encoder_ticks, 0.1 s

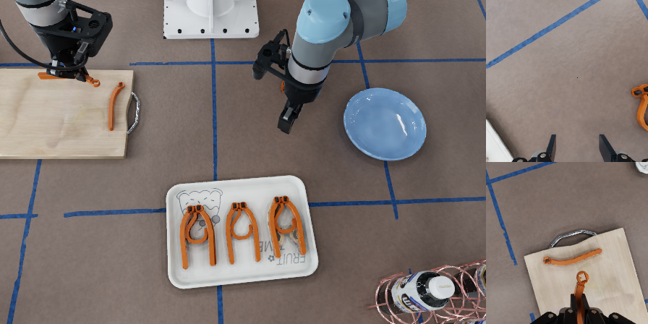R joints 30 -80 123 -91 109 -4, 326 -284 127, 0 0 -100, 94 -34 0, 10. L joints -31 -121 -99 -93 -110 54, 412 170 64, 1 0 -100, -85 53 0, 60. Camera 857 -12 814, -41 8 -91, 7 100 6
2391,1132,3446,1007,3291,2004,10,1696,670,919,995,795,2659,60

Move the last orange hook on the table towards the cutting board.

2391,1132,3446,1007,3291,2004,0,1795,819,777,969,863,2380,59
